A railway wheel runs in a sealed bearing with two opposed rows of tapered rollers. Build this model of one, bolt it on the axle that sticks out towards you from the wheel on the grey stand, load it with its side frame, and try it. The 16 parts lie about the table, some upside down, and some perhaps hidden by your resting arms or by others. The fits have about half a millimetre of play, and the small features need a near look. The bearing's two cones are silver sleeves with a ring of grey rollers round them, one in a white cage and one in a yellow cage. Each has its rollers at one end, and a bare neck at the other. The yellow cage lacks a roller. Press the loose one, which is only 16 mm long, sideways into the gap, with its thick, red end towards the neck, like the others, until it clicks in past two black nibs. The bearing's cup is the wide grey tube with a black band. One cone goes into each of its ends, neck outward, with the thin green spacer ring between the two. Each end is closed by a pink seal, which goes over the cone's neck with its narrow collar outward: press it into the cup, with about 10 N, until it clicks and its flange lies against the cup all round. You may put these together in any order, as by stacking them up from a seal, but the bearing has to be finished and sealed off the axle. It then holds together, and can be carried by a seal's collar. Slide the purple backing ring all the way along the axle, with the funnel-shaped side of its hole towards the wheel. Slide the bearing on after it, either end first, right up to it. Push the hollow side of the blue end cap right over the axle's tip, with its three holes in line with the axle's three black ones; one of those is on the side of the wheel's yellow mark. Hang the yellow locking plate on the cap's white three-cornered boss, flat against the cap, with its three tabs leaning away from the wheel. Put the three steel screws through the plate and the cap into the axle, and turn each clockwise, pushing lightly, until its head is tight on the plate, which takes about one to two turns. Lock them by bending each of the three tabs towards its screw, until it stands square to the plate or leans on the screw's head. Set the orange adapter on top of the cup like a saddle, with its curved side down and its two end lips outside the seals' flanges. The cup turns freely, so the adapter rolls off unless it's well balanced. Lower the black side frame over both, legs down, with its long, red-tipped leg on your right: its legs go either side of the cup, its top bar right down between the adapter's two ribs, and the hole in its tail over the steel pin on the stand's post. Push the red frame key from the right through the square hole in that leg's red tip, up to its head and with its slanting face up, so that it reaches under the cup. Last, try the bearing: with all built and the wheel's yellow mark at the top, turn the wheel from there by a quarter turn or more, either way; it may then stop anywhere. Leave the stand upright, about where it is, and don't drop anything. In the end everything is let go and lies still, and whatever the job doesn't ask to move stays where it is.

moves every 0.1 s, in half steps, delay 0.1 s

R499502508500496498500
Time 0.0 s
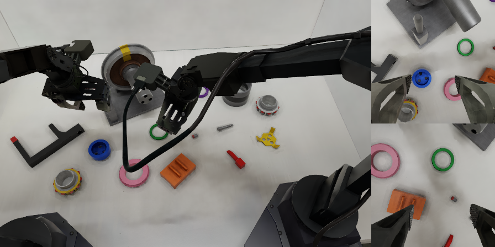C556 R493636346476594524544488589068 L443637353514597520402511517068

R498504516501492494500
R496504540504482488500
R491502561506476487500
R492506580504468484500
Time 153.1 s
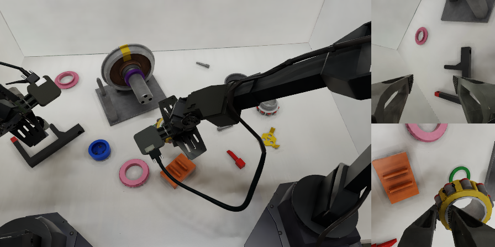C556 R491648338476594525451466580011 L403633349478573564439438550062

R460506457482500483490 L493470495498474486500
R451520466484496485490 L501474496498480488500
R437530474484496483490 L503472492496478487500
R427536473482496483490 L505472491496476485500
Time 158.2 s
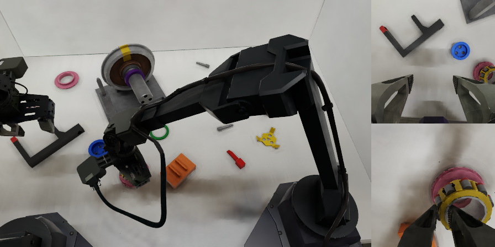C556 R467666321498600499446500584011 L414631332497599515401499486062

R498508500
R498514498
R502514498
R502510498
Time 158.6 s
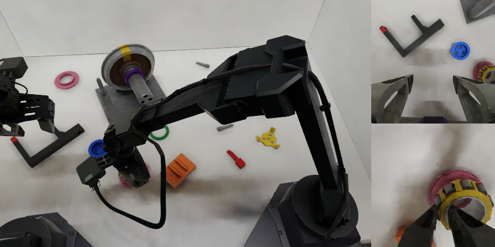C556 R466667321497600500446499584011 L414631332497599515401499486062

R505510497
R505508497
R507510497
R507508497
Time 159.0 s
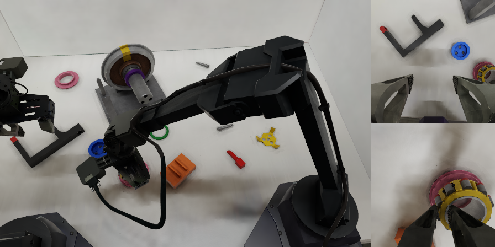C556 R466667321496600500446498584011 L414631332497599515401499486062

R506508499
R507510497
R507510497
R507510497
R507510497
R507508497
R507508497
R506508499
R507510497
R507510497
R506508499
R507510497
R505508497
R507502497
R507494497
R508488499
R507482497
R504482499
R500484498
R498484500
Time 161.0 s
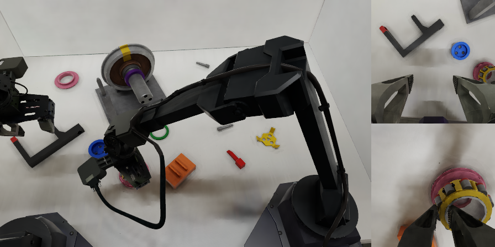C556 R467667321499600499446500584011 L414631332497599515401499486062

R496482499
R498482500
R496482501
R498486500
R500490502
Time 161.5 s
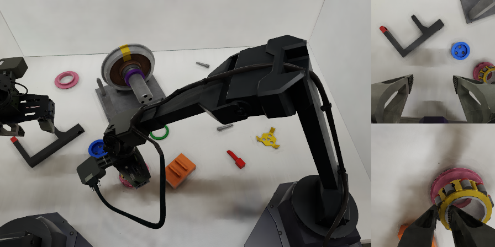C556 R466666321498600499446500584011 L414631332497599515401499486062

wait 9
R500502500
R498506502
R498512500
R500518500
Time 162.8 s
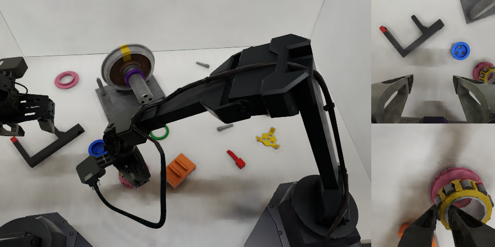C556 R466665321497600499446499584011 L414631332497599515401499486062

R500518500
R504522499
R504526499
R506526499
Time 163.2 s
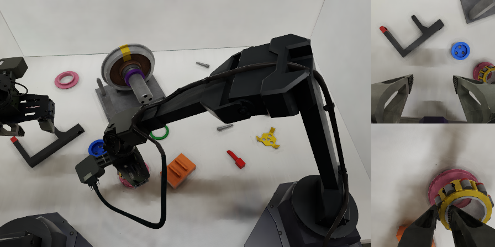C556 R466665321495600500446498584011 L414631332497599515401499486062

R506522499
R506518499
R507518497
R506518499
R506518499
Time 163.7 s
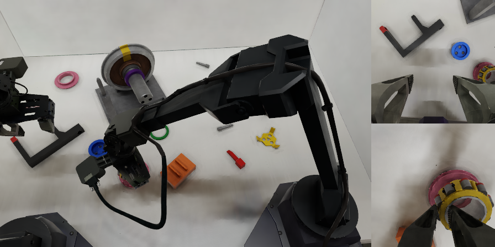C556 R466666321496600500446498584011 L414631332497599515401499486062

R504514501
R502510498
R502508498
R502510498
R502508498
R502508498
R504508501
R502508498
R502508500
R502508498
R502508500
R502508500
R502508498
R504508501
R504508501
R504508501
R506508503
R508508503
R508508503
R508508501
R506506501
R506506501
R506506501
R504506501
R502506498
R500508498
R501506496
R498506498
R496506497
R496506497
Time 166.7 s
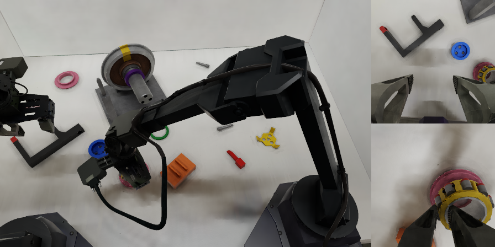C556 R466667321497600499446499584011 L414631332497599515401499486062

R495506495
R495506495
R496506497
R495504495
R496506497
R498506498
R498504498
R500506500
R502508498
R500506500
R502506498
R502506498
R502506498
R502506498
R502506498
R500504500
R502506498
R502506498
R502506498
R502506498
R502506498
R502506498
R502496498
R502486498
R508470503
R511456508498500498490
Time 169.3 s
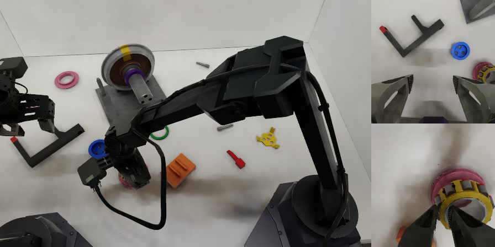C556 R467668321498600499446500584011 L414631332497599515401499486062

R512452512
R512456516502500500490
R506466513
R503474509
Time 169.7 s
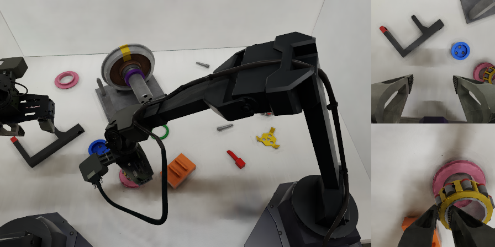C556 R470663322501600498446502584011 L414631332497599515401499486062

R499480506
R497480506
R495480507
R495480505
R497484506
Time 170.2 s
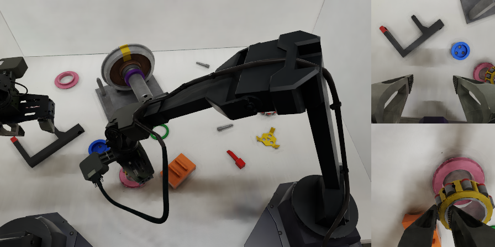C556 R469662322500600499446501584011 L414631332497599515401499486062

R497490504
R499494504
hold
hold
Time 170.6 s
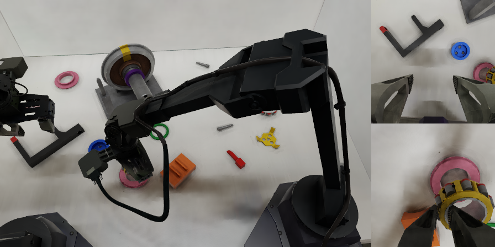C556 R469661323499600499446500584011 L414631332497599515401499486062

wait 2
R494504497
R493510495500500498490
R491516491499500496490
R488520488499500494490
R486522486
R488522486
R488522488
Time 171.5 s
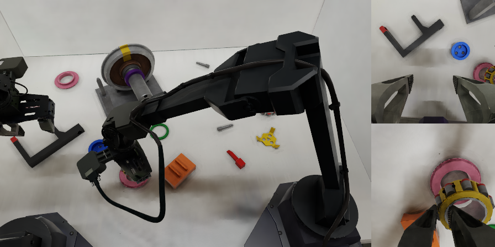C556 R468662322501600499446502584011 L414631332497599515401499486062

R489524490
R491524491
R493520491
R493516493
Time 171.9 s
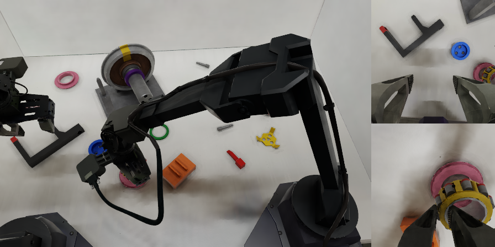C556 R468664321502600499446502584011 L414631332497599515401499486062

R493516491
R495514493
R493512493
R493512493
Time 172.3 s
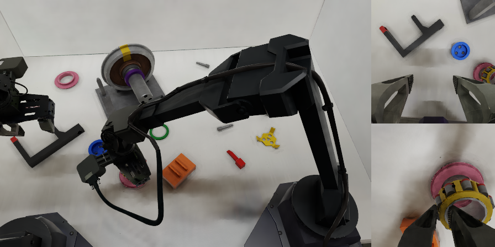C556 R468664321502600499446502584011 L414631332497599515401499486062

R495508493
R496504497
hold
hold
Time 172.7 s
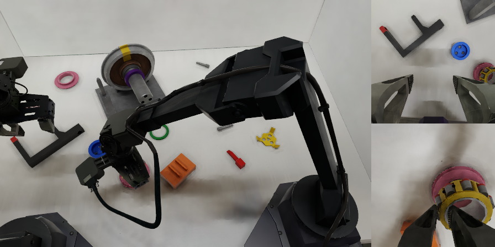C556 R467666320502600499446502584011 L414631332497599515401499486062

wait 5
R500502500502500498490
hold
R500506498
R498510498
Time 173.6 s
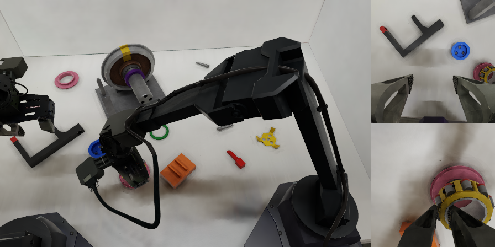C556 R467666321503600500446502584011 L414631332497599515401499486062

R498512498
R498510500
R498510498
R500506498
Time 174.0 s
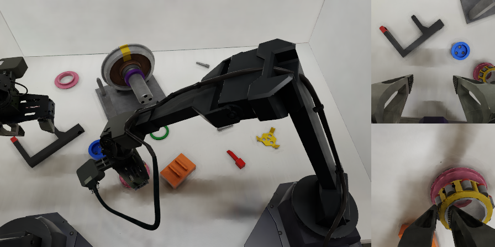C556 R467668321503600500446502584011 L414631332497599515401499486062

R500504498
hold
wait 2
R500506498
R502512498
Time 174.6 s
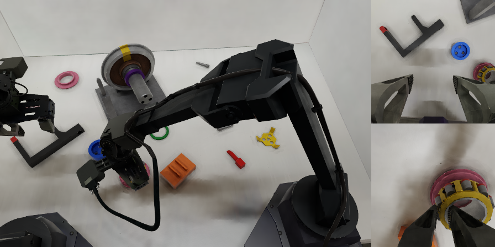C556 R467669321503600500446502584011 L414631332497599515401499486062

R502512500
R502512500
R502508500
R502504500
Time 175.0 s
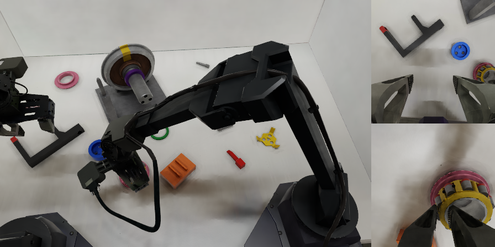C556 R467671321503600500446501584011 L414631332497599515401499486062

hold
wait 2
R502500500500500498514
R502502500500500498509
R500500500500500498506
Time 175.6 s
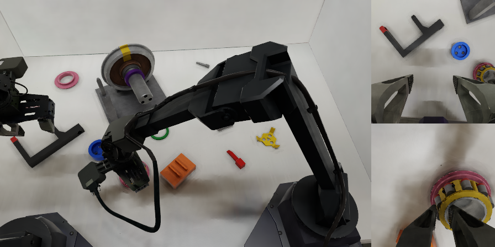C556 R467671321503600500446502584021 L414631332497599515401499486062

hold
hold
hold
R500478500
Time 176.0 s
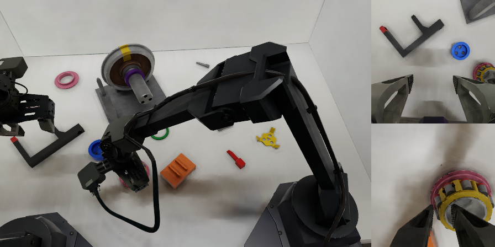C556 R467671321504600500446502584020 L414631332497599515401499486062

R498454500
R496434499
R491422503
R491444503
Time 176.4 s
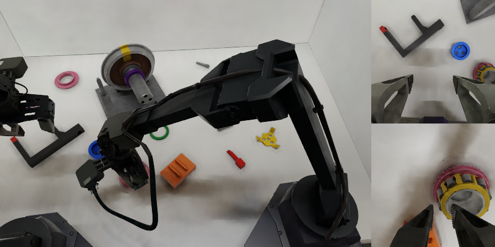C556 R467664320506600500446503584020 L414631332497599515401499486062

R494466501
R494480501
R496484501
R496484501
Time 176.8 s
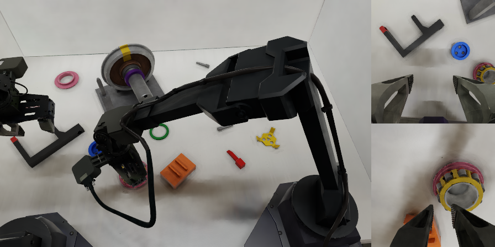C556 R467662320506600500446503584020 L414631332497599515401499486062

R495484503
R496488501
R498494502
hold
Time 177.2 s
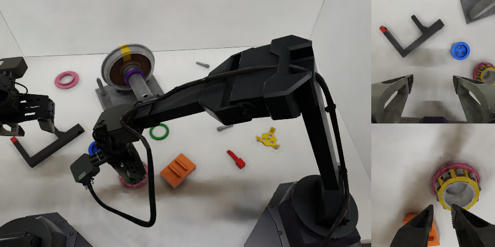C556 R467660321504600500446502584020 L414631332497599515401499486062

hold
hold
R501500506500496502540
R500498510500492502540
R504502525500480500534
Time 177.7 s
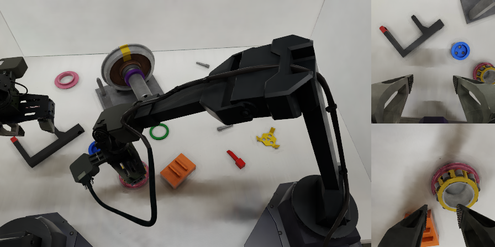C556 R466660320503600500445502583043 L414631332497599515401499486062

R507506535500472500515
R509508550500466500505
R508510554500462500500
R510514556500460500500
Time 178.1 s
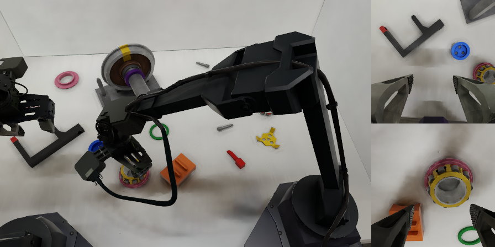C556 R467659326502600500429501571067 L414631332497599515401499486062

R514520555498458498500
R516524553498460498500
R517526551499460496500
R517526551499460496500
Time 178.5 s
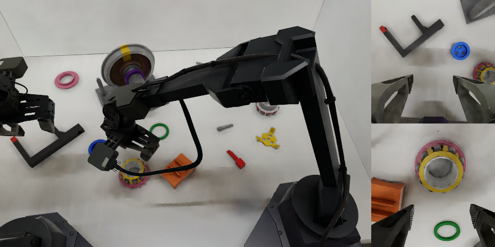C556 R468659335501600500412500548067 L414631332497599515401499486062

R519526549499458496500
R522526552499458496500
R525526550499460496500
R525526550498460498500
